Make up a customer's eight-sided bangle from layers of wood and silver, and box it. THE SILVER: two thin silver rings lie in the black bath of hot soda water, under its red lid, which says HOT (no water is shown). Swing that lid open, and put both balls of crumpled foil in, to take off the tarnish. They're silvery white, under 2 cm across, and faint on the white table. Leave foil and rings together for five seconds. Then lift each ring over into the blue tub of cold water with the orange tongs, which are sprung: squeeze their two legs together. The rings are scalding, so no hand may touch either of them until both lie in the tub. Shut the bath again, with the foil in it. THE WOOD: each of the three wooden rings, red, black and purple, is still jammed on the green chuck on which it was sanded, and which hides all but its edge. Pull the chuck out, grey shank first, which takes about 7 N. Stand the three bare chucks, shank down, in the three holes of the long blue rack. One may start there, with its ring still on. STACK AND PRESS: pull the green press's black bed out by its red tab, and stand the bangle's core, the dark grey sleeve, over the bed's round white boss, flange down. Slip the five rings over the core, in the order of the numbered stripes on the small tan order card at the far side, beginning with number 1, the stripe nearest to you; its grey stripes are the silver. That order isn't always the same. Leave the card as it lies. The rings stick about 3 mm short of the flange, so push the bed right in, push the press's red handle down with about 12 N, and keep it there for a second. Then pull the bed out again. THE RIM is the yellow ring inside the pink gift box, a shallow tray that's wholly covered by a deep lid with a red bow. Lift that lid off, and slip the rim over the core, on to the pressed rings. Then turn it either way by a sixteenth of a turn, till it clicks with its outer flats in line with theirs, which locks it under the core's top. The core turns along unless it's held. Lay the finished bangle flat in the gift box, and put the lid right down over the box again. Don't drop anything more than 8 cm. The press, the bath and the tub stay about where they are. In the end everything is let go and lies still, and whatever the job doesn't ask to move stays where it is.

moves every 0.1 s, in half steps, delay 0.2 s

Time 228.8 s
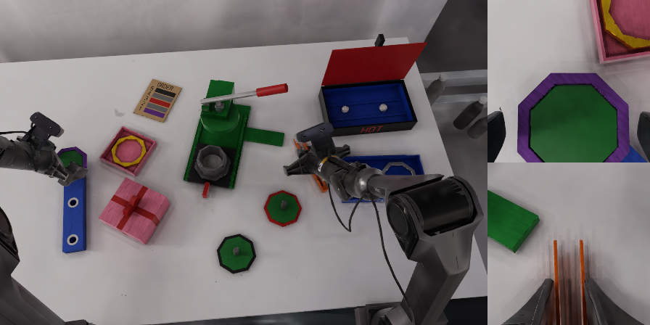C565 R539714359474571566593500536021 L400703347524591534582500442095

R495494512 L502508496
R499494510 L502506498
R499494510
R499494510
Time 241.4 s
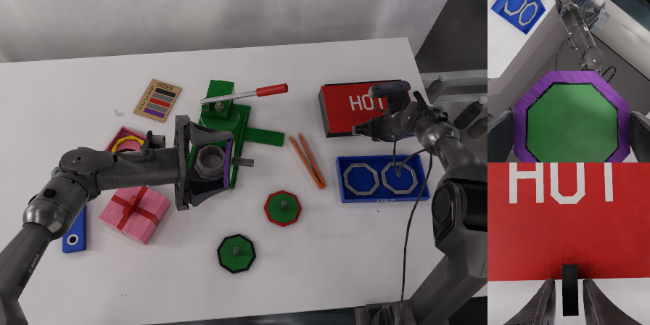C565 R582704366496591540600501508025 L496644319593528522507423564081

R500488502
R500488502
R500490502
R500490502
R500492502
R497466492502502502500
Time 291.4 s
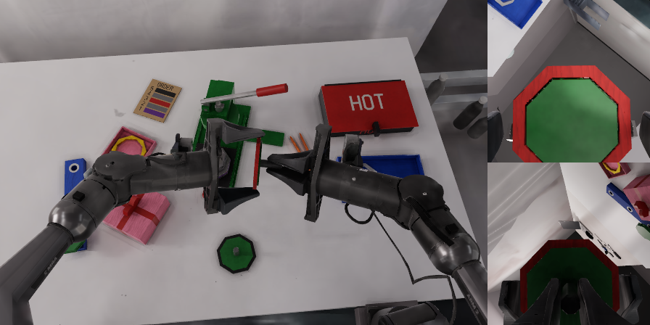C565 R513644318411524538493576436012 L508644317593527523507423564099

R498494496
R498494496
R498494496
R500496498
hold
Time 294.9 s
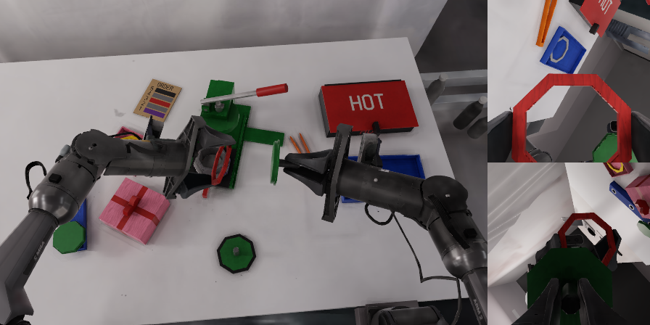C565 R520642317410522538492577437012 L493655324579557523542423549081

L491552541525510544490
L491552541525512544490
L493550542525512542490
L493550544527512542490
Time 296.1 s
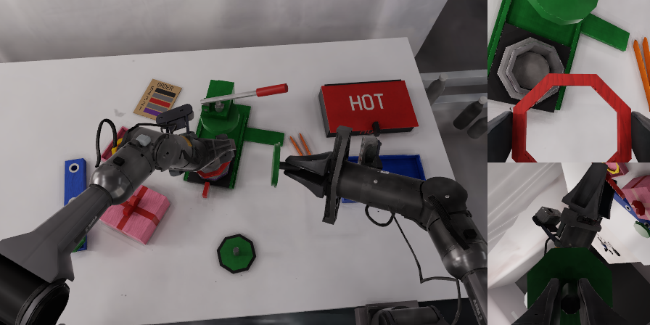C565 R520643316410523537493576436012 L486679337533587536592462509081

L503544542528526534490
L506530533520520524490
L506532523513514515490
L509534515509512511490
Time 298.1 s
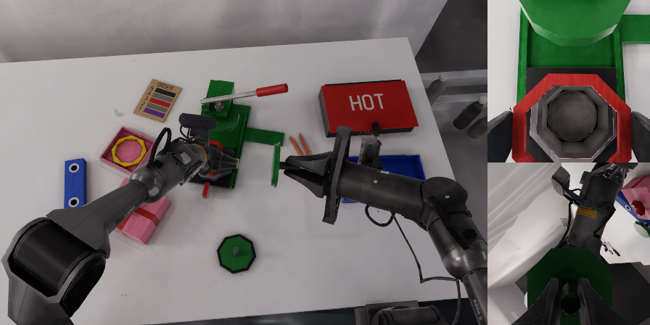C565 R520643316410523537493576436012 L482697347512586549598497481081

L504498502
hold
hold
hold
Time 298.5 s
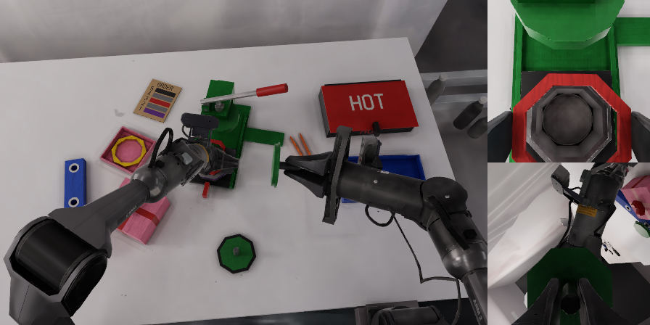C565 R520643316410523537493576436012 L483697348513586549598496480081

hold
L496500502
L492502505
L492506503
L494508502
L492514499496498500490
L490518497
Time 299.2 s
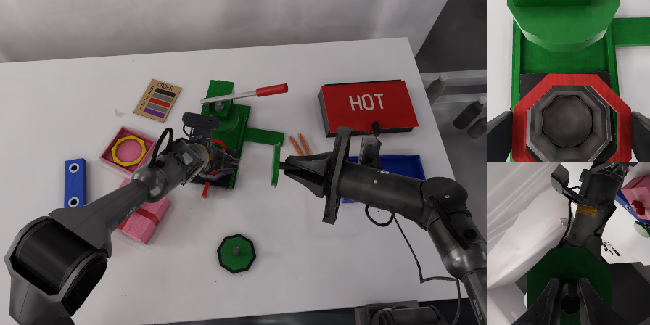C565 R520643316410523537493576436012 L483697348514586550597497478081

L490522495494498504490
L492524495494498502490
L492520495494498502490
L492518495494496502490
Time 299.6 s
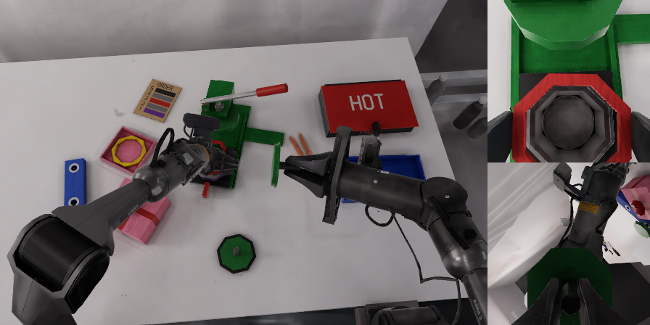C565 R520643316410523537493576436012 L483699348513586549597498477081

L492520495494496502490
L492518495494496500490
L496514500
L500516504
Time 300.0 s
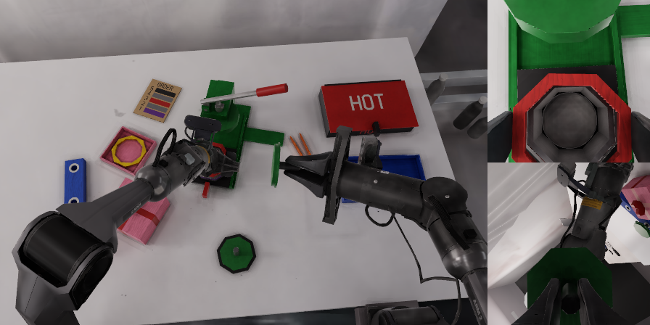C565 R520643316410523537493576436012 L483701348513587548597499476081

L502518504496496500490
L500522502494494502490
L498524500490494503490
L498518500492496501490
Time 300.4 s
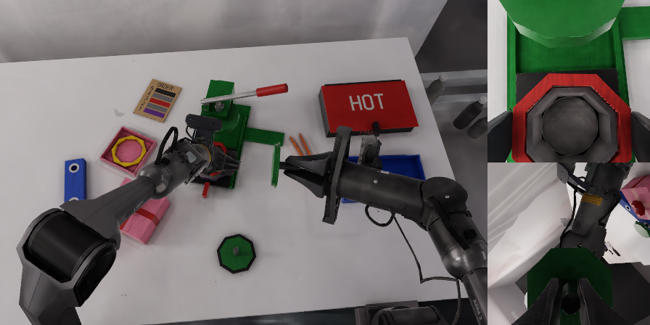C565 R520643316410523537493576436012 L483702349512587548597499476081

L498518496490496503490
L496524496488496503490
L496520496490496503490
L496512496492496501490
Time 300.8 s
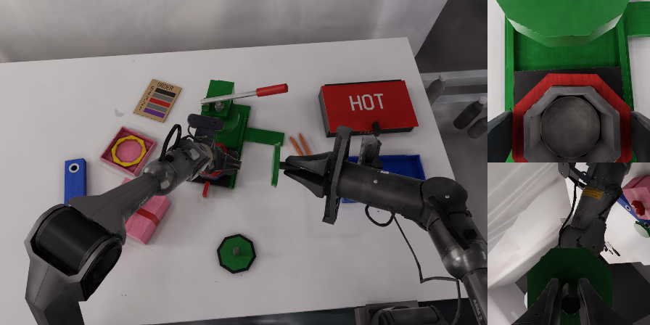C565 R520643316410523537493576436012 L483705350510589545597501477081

L496504496496496500490
L496504496
L496504496
L496504496
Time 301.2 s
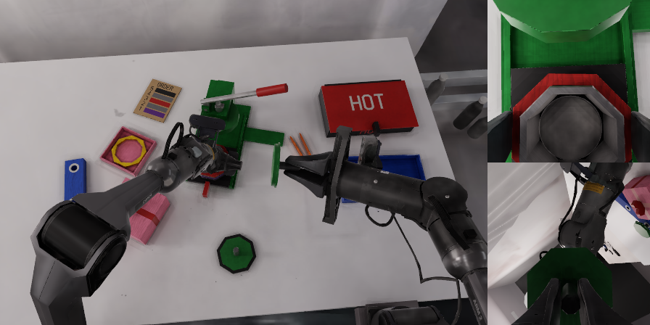C565 R520643316410523537493576436012 L483706350509590543597501477081

L496504496
L496504496
L496504496
L496504496
L498502496
L498502496
L498502498
L498502498
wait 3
L498502498498500500514
L498502498498500500512
L500500500500500500507
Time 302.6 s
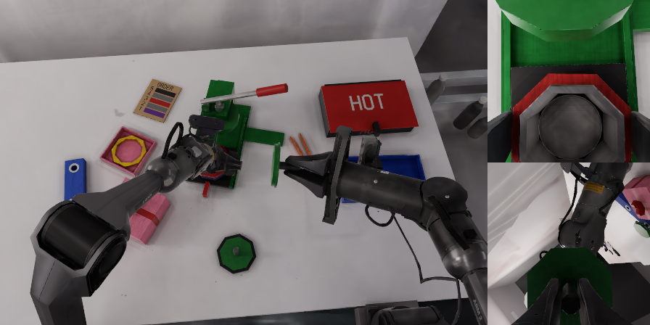C565 R520643316410523537493576436012 L483706349509590542598500478083

hold
L502498504
L502498504
L504452500500500496500
L504406496499496492500
L511392487494488479500
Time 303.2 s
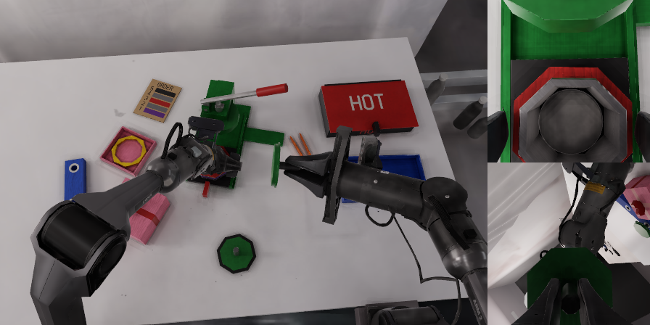C565 R520643316410523537493576436012 L483707348508591540598500480091

L520394479492482467500
L522416474489478461500
L522430472487478459500
L522436470485478459500
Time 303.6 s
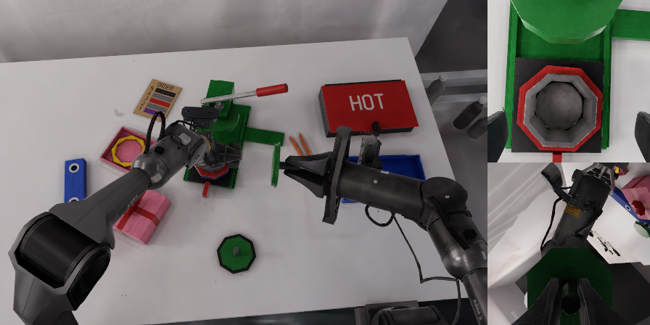C565 R520643316410523537493576436012 L485694346515592537599489487091

L522438470485480459500
L523440466483480459500
L523442466483482459500
L523440466481482458500
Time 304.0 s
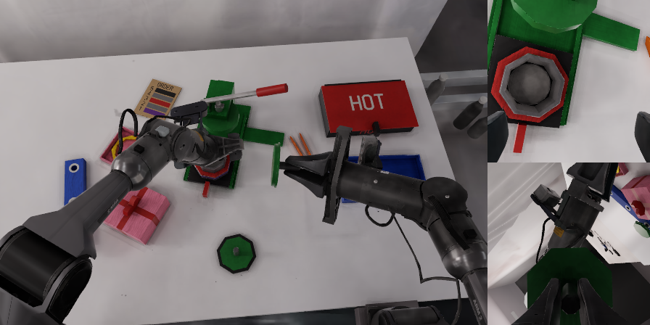C565 R520643316410523537493576436012 L489685342531589533594466503091

L523440466481484458500
L521440463481484458500
L523440464483486459500
L523438464483486457500
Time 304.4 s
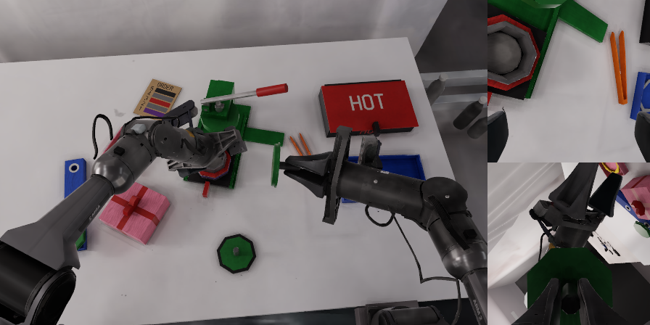C565 R520643316410523537493576436012 L492677337547584528583447519091

L523438466483486457500
L523436466481488456500
L523436464481488456500
L523436464481490456500
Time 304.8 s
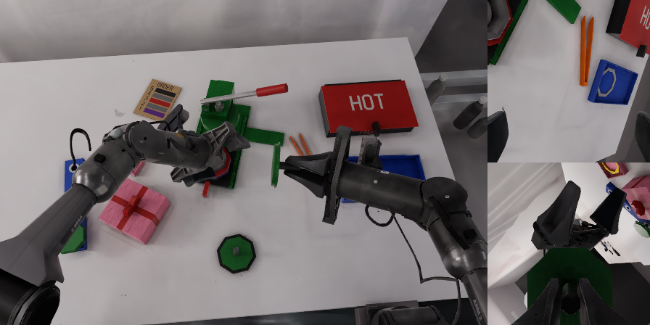C565 R520643316410523537493576436012 L495669332562574525566433533091

L523436464481490456500
L523434464483492455500
L523434464483492455500
L523434464483492455500
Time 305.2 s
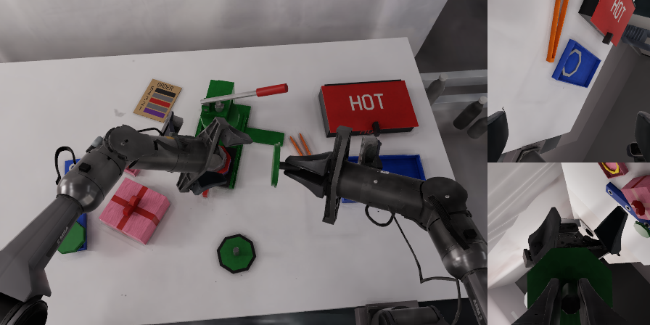C565 R520643316410523537493576436012 L499660327576561523546425547091

L523432464481494454500
L529432462483494455500
L535430461483496453500
L542446469491498465500
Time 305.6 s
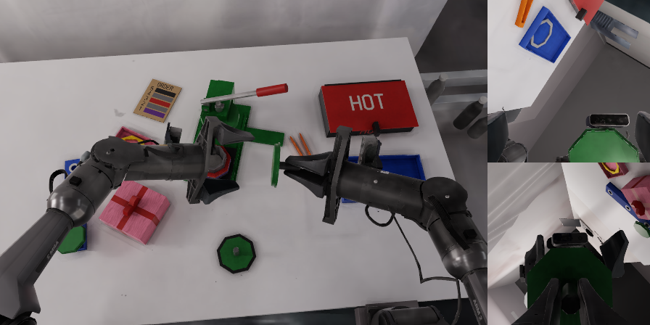C565 R520643316410523537493576436012 L502652322587544523524423559091

L548460476496502478500
L546472481501502488500
L537480489502500494500
L531482494
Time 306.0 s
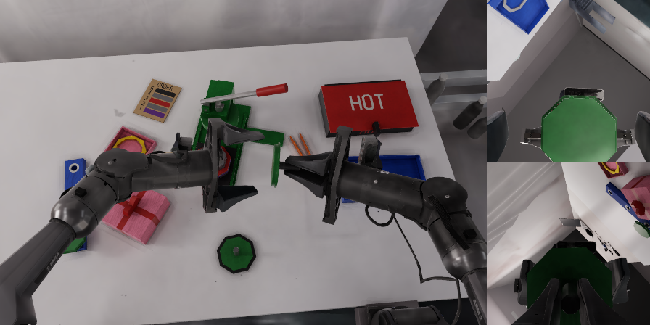C565 R520643316410523537493576436012 L509646318593531522510424565091

L526482498
L524484498
L524486500500500494500
L524486500498500494500
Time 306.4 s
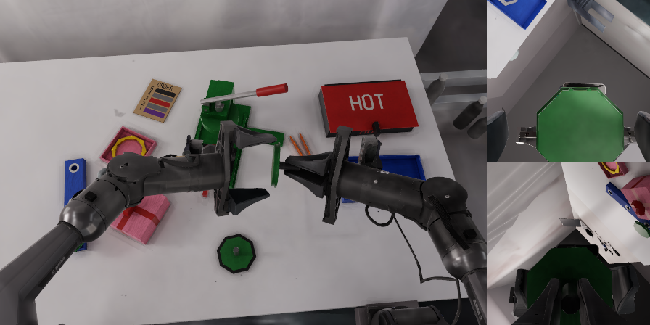C565 R520643316410523537493576436012 L513645316593530523509424564091

L522486500
L516486499
L510488499
L508488501
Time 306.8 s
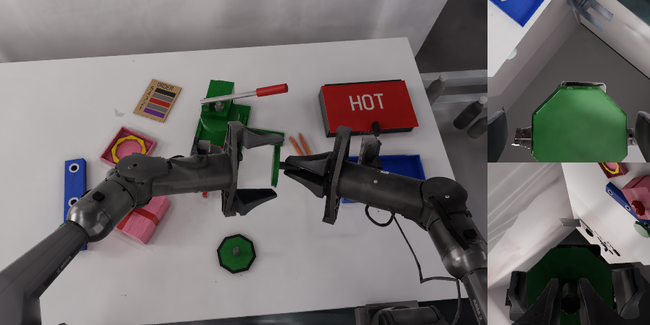C565 R520643316410523537493576436012 L516645316593529522508424564091

L508488501
L506488500
L506488500
L506490500
L504494498
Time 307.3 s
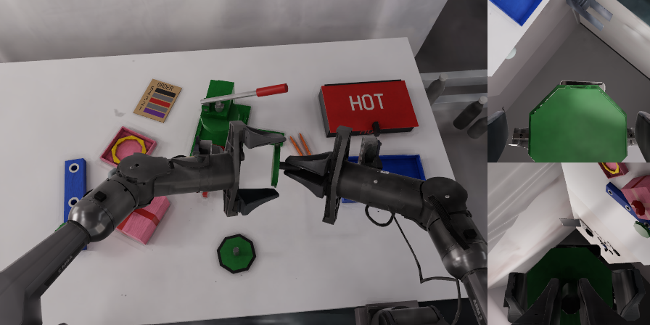C565 R520643316410523537493576436012 L517645316593529523508424564091

hold
hold
hold
L496500502
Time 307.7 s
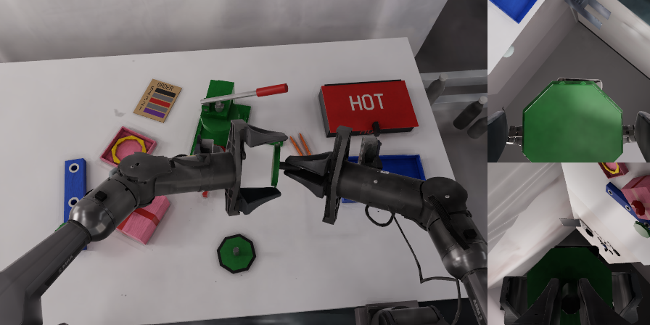C565 R520643316410523537493576436012 L517644316593528523507424564091

L494500504500498498500
L494500502
L494502502
L494504500
L494506500
L494506498502500500464
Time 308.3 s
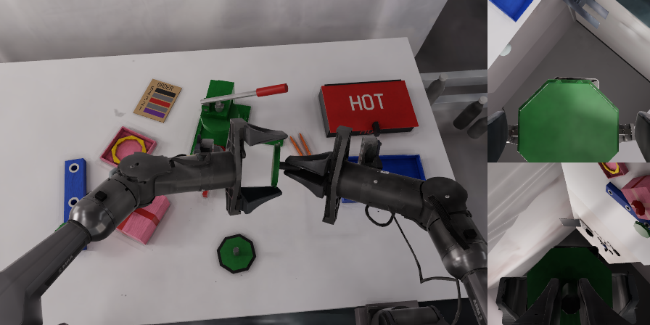C565 R520643316410523537493576436012 L517643316594526523506424565091

L494506498502500500464
L496504498502500500478
L496500500500500500488
L496500500500500500488
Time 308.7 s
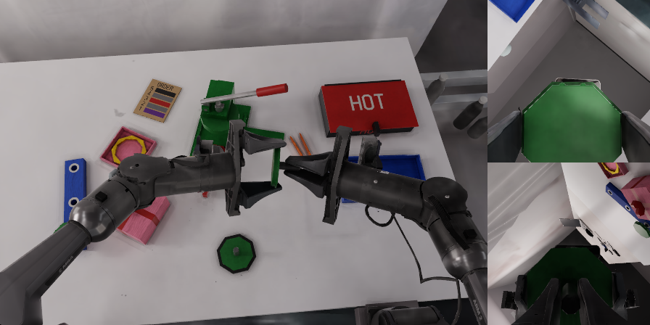C565 R520643316410523537493576436012 L517644316594526523505424565068

L496500500500500500488
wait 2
R500500502500500498525
R500500502500500498525
R500500502502502500518
L504494496
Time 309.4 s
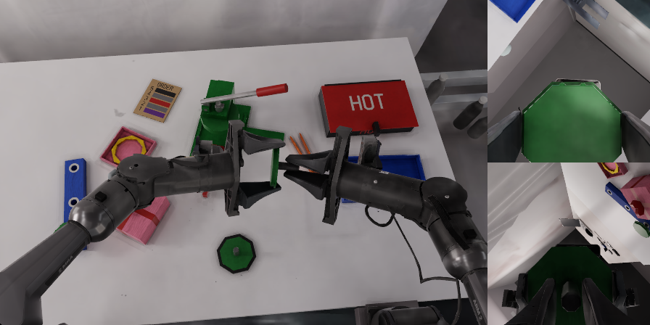C565 R520643316410523537493576436026 L516644317594527523505424565068

L506492494
L504494496
L504494498
L504494498
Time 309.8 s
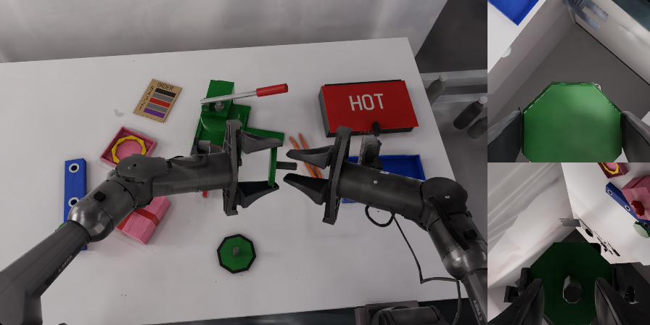C565 R520643316410523538493577436035 L516645317593527524505425565068

L504494498
L502496498
hold
hold
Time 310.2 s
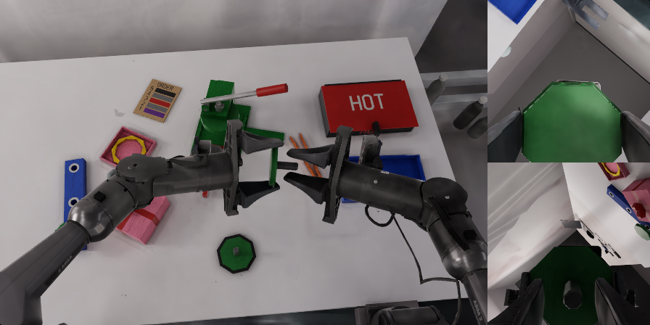C565 R520643317411523538493577437035 L516644317593527524505424565068

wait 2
R530506500507504490500
R560512500513510483500
R562514497515510481500
R552530498516504471500
R542542503519500465500
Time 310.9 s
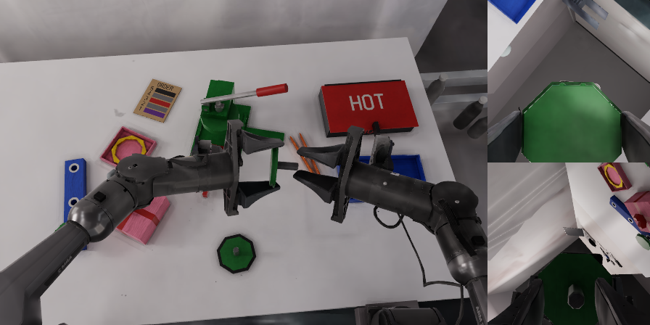C565 R526644317414524544493580441035 L516644317594526523505424565068

R539552511519496457540
R537556515521492455540
R535552517517492459540 L470506504504498504490
R533546518515494463523 L441510508507496509490
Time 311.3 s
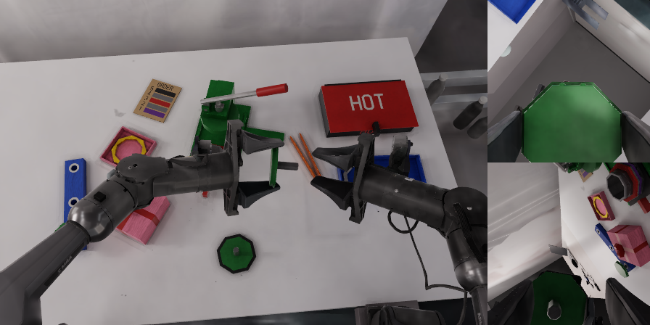C565 R533649318419534548508587451060 L516644317594526523505424565068

R531542520513494467510 L419518508509496513490
R523530518508496477500 L439520505505498510490
R527532520508494473500 L440528501511498517490
R530538522511492467500 L434536503518494523490
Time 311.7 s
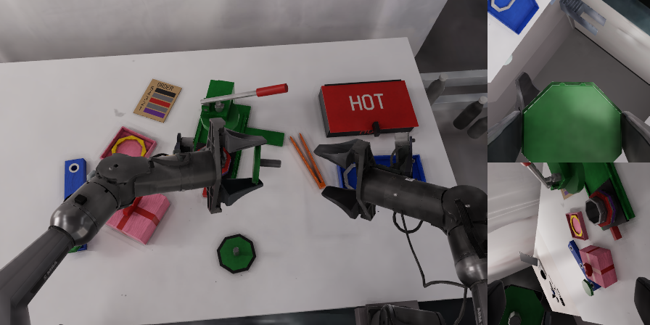C565 R536655319424544548526588460092 L508644318592529527507422562068

R531534520510492471500 L440536503516494521490
R533538520511490467500 L435540505520492526490
R536542523511486463500 L427544507522490530490
R531534520510488471500 L441536508518492525490
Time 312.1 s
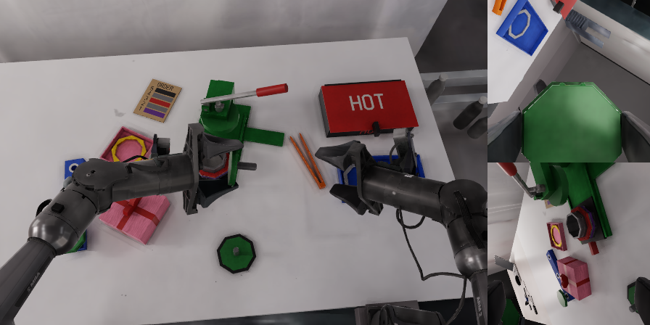C565 R540661321429553547540585465092 L498647318588536532513418555068

R531536520510486469500 L439540509518492529490
R534540523511484467500 L429544513520490532490
R531534520508488471500 L441538510516492527490
R531536520508484471500 L435540511516492529490
